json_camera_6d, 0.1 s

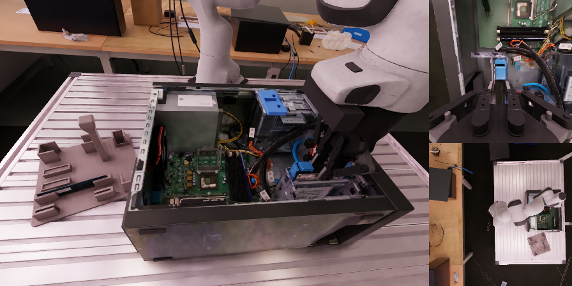R 197 43 366, -9 69 72, -10 -72 68, 21. Camera 445, 9 -68 -72
{"arm": {"position": [0.197, 0.043, 0.366], "rotation": [-0.991, 0.013, -0.132, -0.101, -0.723, 0.683], "gripper": 0.021}}

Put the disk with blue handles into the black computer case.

{"arm": {"position": [0.197, 0.043, 0.366], "rotation": [-0.991, 0.013, -0.132, -0.101, -0.723, 0.683], "gripper": 0.039}}
